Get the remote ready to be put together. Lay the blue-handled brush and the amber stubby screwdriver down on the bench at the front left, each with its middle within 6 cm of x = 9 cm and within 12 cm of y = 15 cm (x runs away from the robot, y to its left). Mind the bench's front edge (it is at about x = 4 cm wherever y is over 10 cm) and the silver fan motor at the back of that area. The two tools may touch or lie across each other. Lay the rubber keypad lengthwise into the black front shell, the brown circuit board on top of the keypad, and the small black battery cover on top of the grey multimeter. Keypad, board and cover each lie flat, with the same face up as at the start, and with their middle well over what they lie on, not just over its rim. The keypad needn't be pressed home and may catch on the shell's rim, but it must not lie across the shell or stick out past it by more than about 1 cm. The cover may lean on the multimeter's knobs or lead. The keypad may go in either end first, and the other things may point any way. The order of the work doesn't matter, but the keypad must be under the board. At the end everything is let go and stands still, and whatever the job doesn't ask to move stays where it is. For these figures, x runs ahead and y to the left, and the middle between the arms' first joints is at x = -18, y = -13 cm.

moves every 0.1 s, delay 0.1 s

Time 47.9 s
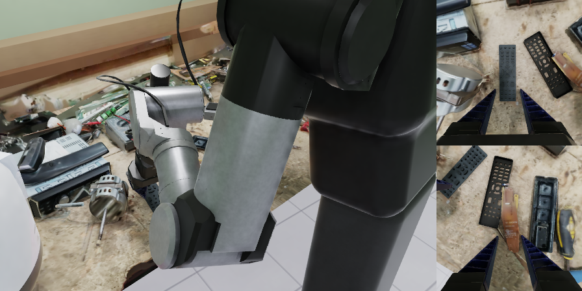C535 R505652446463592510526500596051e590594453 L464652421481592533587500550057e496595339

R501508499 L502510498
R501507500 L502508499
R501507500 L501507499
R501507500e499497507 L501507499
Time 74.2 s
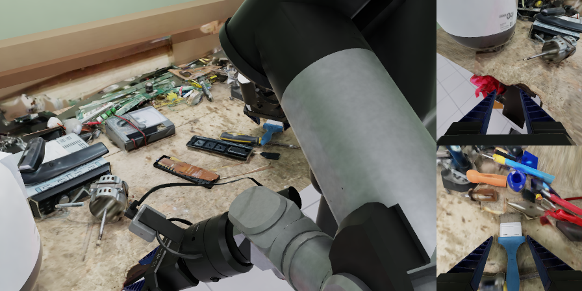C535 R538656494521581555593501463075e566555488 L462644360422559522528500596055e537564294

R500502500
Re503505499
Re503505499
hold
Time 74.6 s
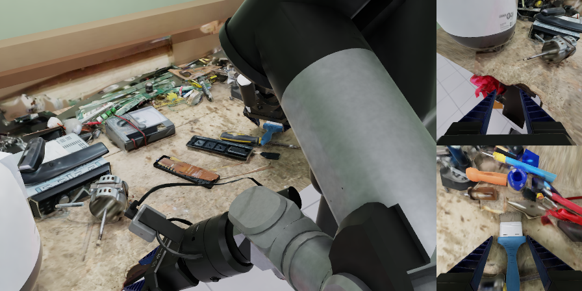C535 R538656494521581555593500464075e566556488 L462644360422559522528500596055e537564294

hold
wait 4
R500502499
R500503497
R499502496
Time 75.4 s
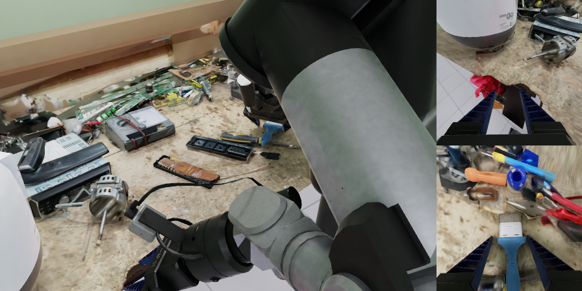C535 R538657494521581555593501463075e566557488 L462644360422559522528500596055e537564294

R500501498
hold
hold
R500501499500500500460
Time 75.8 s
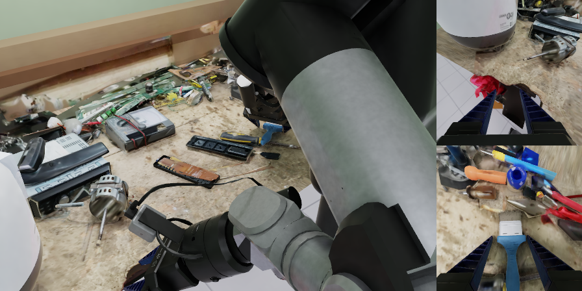C535 R538657493521581555593501463075e566557487 L462644360422559522528500596055e537564294

R500501499500500500460
R500501499500499500460
R500500499500499500460
R500500499500500500460
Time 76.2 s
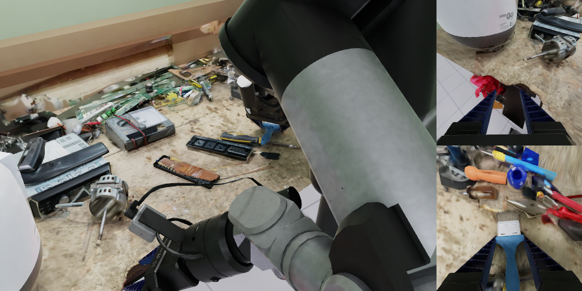C535 R538657493521581555593501464058e566557487 L462644360422559522528500596055e537564294

R500500499500500500460
hold
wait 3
R500497500
R500493500
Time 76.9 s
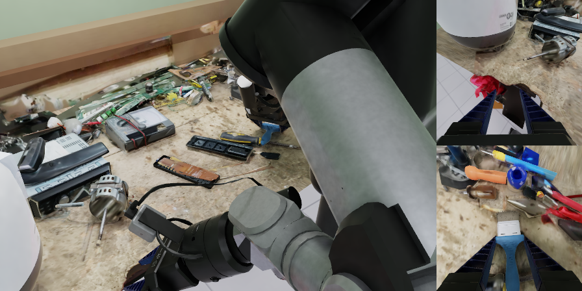C535 R538657493521581555593500464058e566557488 L462644360422559522528500596055e537564294

R500489501
R498488502
R498492502
R498496502
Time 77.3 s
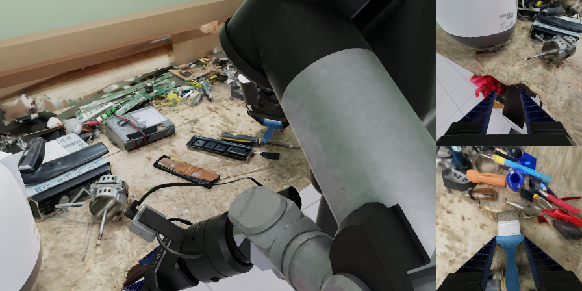C535 R539654493521581555593500464058e567556488 L462644360422559522528500596055e537564294

R498498502
R498498502
R498498502
R498498502
R499499502
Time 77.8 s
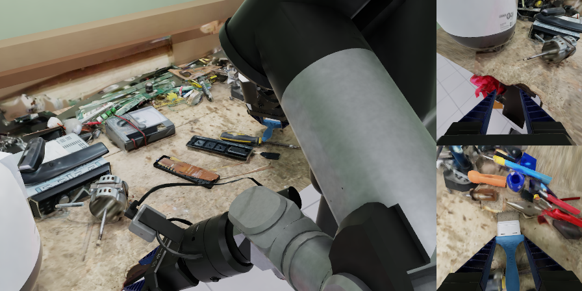C535 R538653493521581555593500464058e567555489 L462644360422559522528500596055e537564294

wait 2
R498486500
R497472498
R489475493500493500490
R485485489500486500490
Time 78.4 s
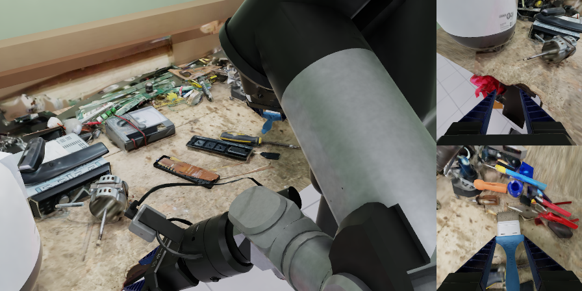C535 R537646493520581556594500465058e566552490 L462644360422559522528500596055e537564294

R483492485500483500490
R481497482501482500490
R480499481501481500490
R480500482500480500490
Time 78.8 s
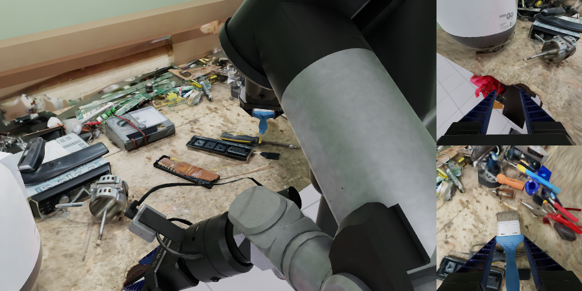C535 R528643486504580560600501492058e562550488 L462644360422559522528500596055e537564294

R479500482500481500490
R480500481501481500490
R480500481501481500490
R481501482500481499490
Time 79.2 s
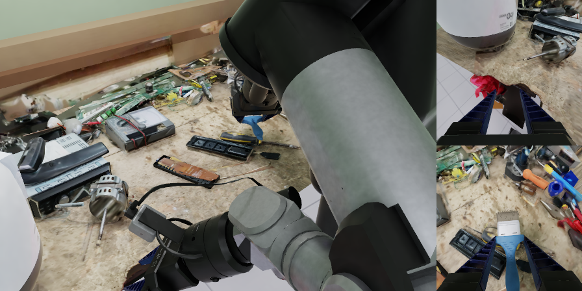C535 R519642479487579560598501520058e558549486 L462644360422559522528500596055e537564294

R480500482500481500490
R481500481501481500490e501508497
R482500480501481500490e503511498
R485502478499482500490
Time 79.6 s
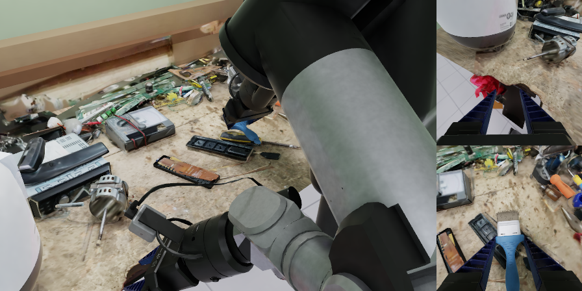C535 R511642472471578555589500546058e556549484 L462644360422559522528500596055e537564294

R484502478500481500490
R484501479501481499490
R485501478500481499490e505510500
R484500478500482500490e510514501
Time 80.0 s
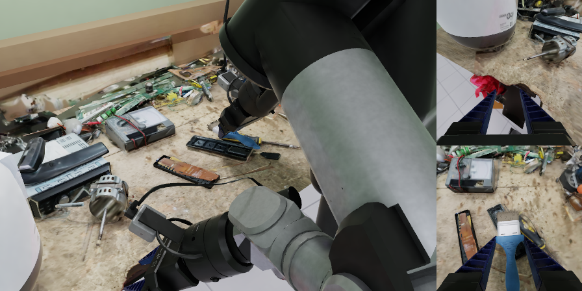C535 R503641464456577546571499570058e555550484 L462644360422559522528500596055e537564294

R488503475499483500490
R485501473499482501490
R487501473500481500490
R487501474500481501490e506509500
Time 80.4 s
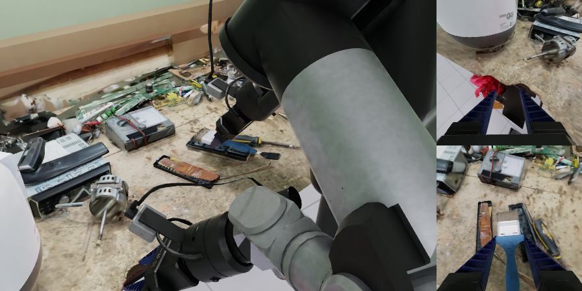C535 R497642454446578532551500586058e556553484 L462644360422559522528500596055e537564294

R487501473500481501490e510513501
R490503472499483500490
R488502472499482500490
R489501472500481500490
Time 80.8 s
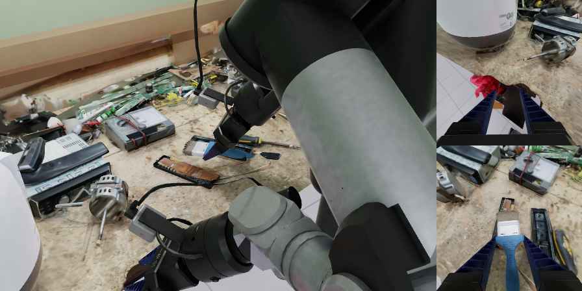C535 R491642442438577515525501597058e557555483 L462644360422559522528500596055e537564294

R489501473500482501490e503508498
R490502471500482501490e505511498
R491503472499483500490
R490501471500482501490
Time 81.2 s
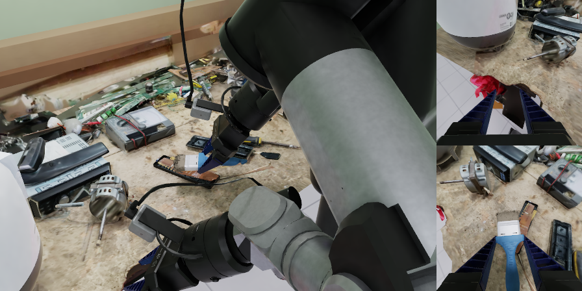C535 R487643432436577500501500600058e557555483 L462644360422559522528500596055e537564294

R490501473500482501490e496501496
R491502472500481500490e496503496
R490502471499482501490
R489501469500482501490
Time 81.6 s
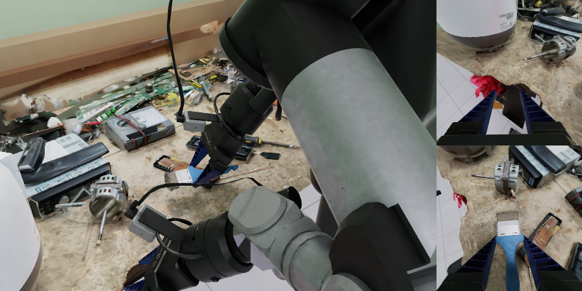C535 R483643420437576482473500596058e554554481 L462644360422559522528500596055e537564294

R489503471501483500490
R488502472500484501490e486499487
R487505474500489501490e489508485
R485506472499495500490
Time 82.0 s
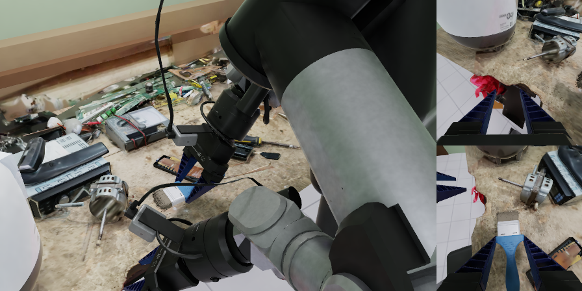C535 R477644407443575468450499586058e547553475 L462644360422559522528500596055e537564294

R492504481
R493509489500498500490
R492515489
R494516487500498500490e501521487
